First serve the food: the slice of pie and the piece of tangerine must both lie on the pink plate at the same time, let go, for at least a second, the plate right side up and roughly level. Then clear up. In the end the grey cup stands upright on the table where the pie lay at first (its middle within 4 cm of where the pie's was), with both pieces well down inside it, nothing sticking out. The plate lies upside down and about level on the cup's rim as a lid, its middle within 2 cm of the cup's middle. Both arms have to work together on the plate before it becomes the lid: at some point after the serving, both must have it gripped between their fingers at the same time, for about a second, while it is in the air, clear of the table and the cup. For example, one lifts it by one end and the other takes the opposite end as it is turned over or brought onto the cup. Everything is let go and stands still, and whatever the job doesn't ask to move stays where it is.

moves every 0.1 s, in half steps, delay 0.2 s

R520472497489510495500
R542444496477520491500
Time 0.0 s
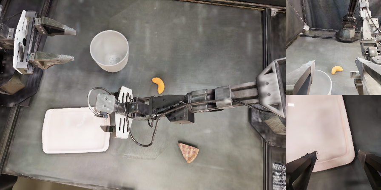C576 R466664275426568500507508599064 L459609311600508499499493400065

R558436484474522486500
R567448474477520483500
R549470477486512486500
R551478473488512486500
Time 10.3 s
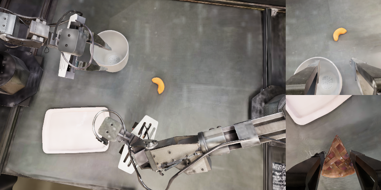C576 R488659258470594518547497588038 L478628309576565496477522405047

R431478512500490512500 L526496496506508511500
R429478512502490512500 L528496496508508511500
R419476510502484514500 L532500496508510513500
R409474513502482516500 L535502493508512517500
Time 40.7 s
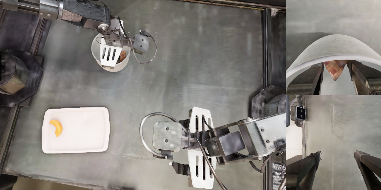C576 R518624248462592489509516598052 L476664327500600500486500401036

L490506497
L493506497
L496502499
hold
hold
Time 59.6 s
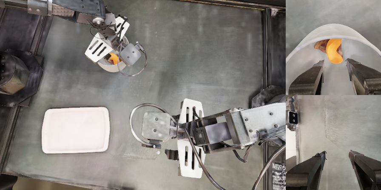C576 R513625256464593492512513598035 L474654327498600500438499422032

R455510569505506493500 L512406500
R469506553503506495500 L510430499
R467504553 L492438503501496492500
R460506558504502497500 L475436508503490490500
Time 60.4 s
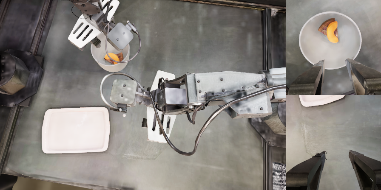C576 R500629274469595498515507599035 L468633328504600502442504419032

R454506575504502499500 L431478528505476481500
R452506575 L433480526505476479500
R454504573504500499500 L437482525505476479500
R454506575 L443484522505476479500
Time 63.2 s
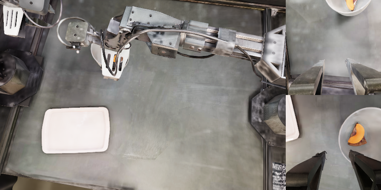C576 R476635310469595503512500599035 L437623338537591520483527405032

R500492500
R500494500
R500496500
hold
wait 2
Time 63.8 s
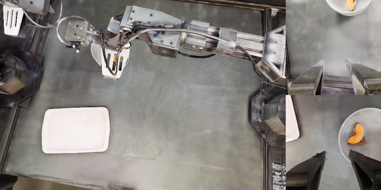C576 R476634310469595503512500599035 L437623338537591520483527405032

R489520508
R480538513
R476550518
R484546512
R487544508
R488544504
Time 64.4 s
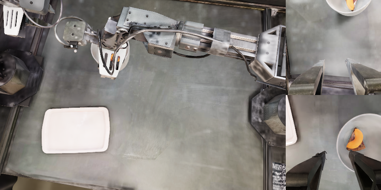C576 R473638312467594504511500599035 L437623338537591520483527405032

R490546503
R492542503
R492538503
R494538503
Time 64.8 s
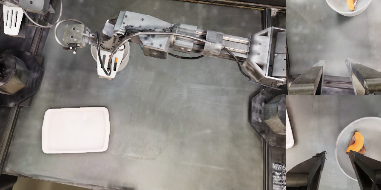C576 R471642312467594504512500599035 L437623338537591520483527405032

R494536501
R494536501
R496532501
R498526500
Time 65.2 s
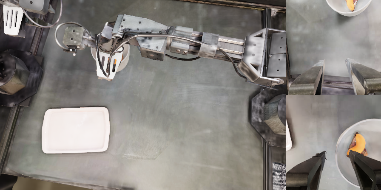C576 R470645312467594504512500599035 L437623338537591520483527405032

R500522500
R500520500
R500520500
R500520500
R500516500
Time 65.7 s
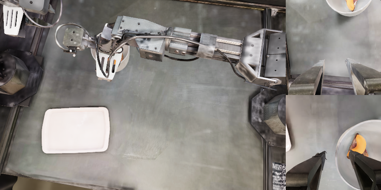C576 R469646312467594504512500599035 L437623338537591520483527405032

R500508500
R500506500
hold
hold
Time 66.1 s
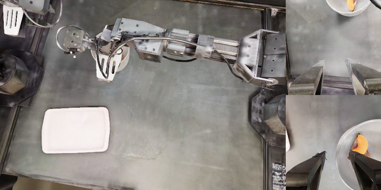C576 R469648312468595503512500599035 L437623338537591520483527405032

hold
hold
R500498500500500500465
R500498502500500500465
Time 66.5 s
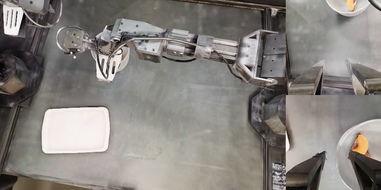C576 R469648312469595503512500599035 L437623338537591520483527405032

R500498502500500500479
R502500500500500500494
R502500498500500500495
R502502498500500498495
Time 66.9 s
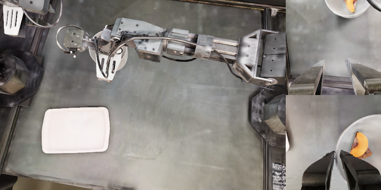C576 R469648313468595503512500599006 L437623338537591520483527405032

hold
hold
hold
hold
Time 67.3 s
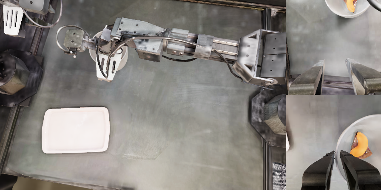C576 R469648313469595503512500599006 L437623338537591520483527405032

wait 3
R512478484
R526450468500496500495
R541452448500494500495
R546458429501490504495
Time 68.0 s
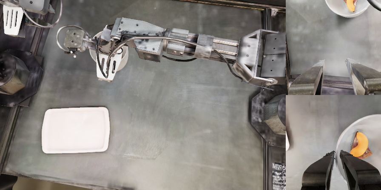C576 R472647312471596503512501599006 L437623338537591520483527405032

R549470420501488506495
R536478440501490506495
R536480442501490504495
R544486439501490504495
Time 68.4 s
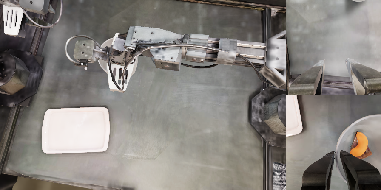C576 R480643301470595501506500600006 L437623338537591520483527405032

R551484430501488504495
R536486442501490504495
R536488442501490504495
R544492439500490502495
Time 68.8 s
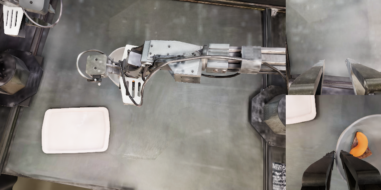C576 R487642293470595500502500600006 L437623338537591520483527405032

R551490430500488502495
R538490442500490502495
R539492444500490502495
R546494443500490502495
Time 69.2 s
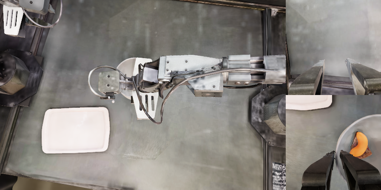C576 R495641283470595498495501600006 L437623338537591520483527405032

R553496432500488502495
R540498444500490502495
R540496444500492502495
R546500441500492502495
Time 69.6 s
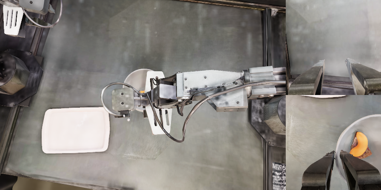C576 R502640273469595496490500599006 L437623338537591520483527405032

R553498430500488502495
R539500446500488502495
R541502446500490500495
R548504443500490500495
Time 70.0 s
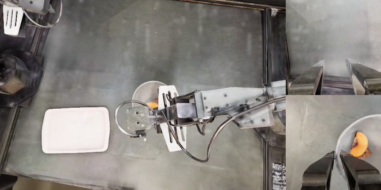C576 R509640265469595495485500599006 L437623338537591520483527405032

R555502432500488500495
R543504445500490500495
R543504447500490500495
R549506445502490500495
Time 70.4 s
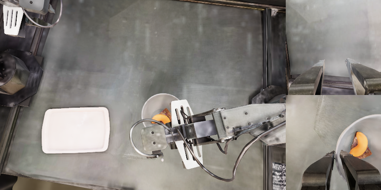C576 R518639254469595493479501598006 L437623338537591520483527405033

R555504432502488500495
R543506445502490500495
R541512450500492500495
R544520453502494498495
